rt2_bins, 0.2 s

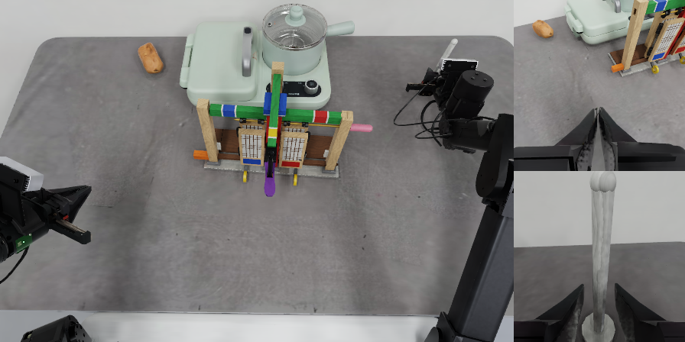R 642 -439 70, 96 -8 -25, -8 -100 1, 31. L 236 285 202, 75 -34 -57, -41 -91 0, 0. Camera -2 -1 702, 49 1 -87, 1 -100 0

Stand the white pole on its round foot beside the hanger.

0 128 128 128 129 128 129 255 128 128 128 128 128 128 255
